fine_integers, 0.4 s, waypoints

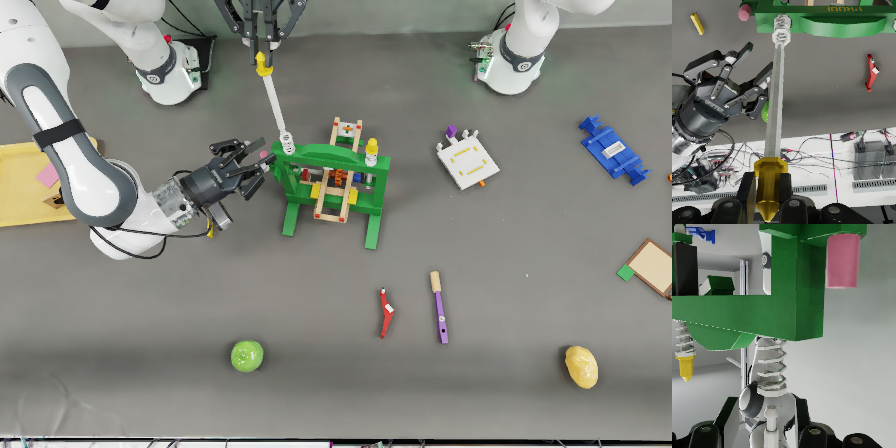R 427 -133 347, -58 82 -2, -82 -58 0, 37. L 395 -91 573, 54 -12 -83, 15 99 -4, 16. Camera 827 39 1061, -32 -4 -95, 0 100 -4
42675,-13259,34741,-16607,8603,16333,3716,39462,-9077,57303,1837,25489,-1094,1625

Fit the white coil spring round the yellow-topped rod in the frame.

42617,-13394,34742,-16636,8672,16249,3762,39549,-8979,56833,1841,25603,-1089,2
